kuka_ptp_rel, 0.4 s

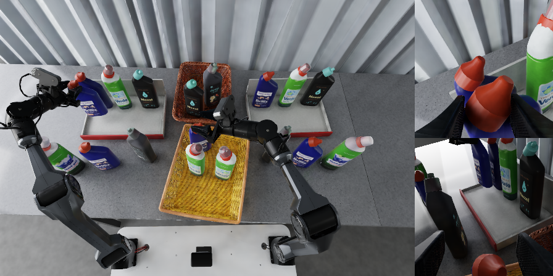R joints 19 97 -83 74 49 -74, 380 7 261, 34 90 -28, 89 -40 -21, 63. L joints 31 124 -126 -49 60 71, 544 465 240, 85 -24 -47, -37 -90 -22, 40. Camera -4 -8 926, 44 -1 -90, -2 -100 1

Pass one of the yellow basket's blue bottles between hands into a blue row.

R: GRIP(63.4)
L: PTP_REL {A1 0.11, A2 -0.97, A3 6.10, A4 -2.62, A5 -2.81, A6 4.50}
L: GRIP(0.0)
